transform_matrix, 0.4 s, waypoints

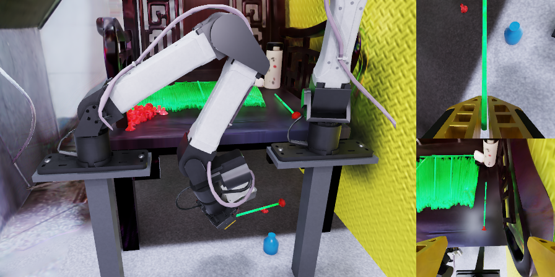R 274 -278 657, 50 -1 -87, -3 -100 -1, 94. L 77 -42 136, 41 -34 -85, -86 -44 -24, 4. Camera -581 75 638, 92 -10 -39, -11 -99 0
right matrix: 0.865 -0.028 0.500 0.274 -0.027 -1.000 -0.008 -0.278 0.500 -0.006 -0.866 0.657; gripper: 0.094
left matrix: 0.291 -0.864 0.411 0.077 -0.832 -0.441 -0.337 -0.042 0.473 -0.244 -0.847 0.136; gripper: 0.004

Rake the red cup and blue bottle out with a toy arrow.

right matrix: 0.865 -0.027 0.501 0.274 -0.027 -1.000 -0.008 -0.278 0.501 -0.006 -0.865 0.657
left matrix: 0.300 -0.808 0.507 0.117 -0.822 -0.489 -0.293 -0.047 0.484 -0.329 -0.811 0.106; gripper: 0.000
